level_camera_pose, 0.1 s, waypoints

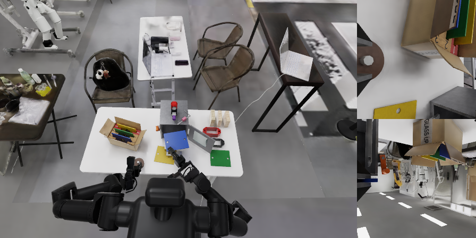R -27 1153 528, -63 -3 78, -1 -100 -5, 5. L -263 1304 489, 5 65 76, 100 0 -6, 40. Camera 1380, 2 83 56, 100 -2 0
R493788382437497578499400495005 L434826372505565576600500494040

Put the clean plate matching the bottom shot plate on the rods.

R490789388440498580499400496000 L434826372505566575600499494040
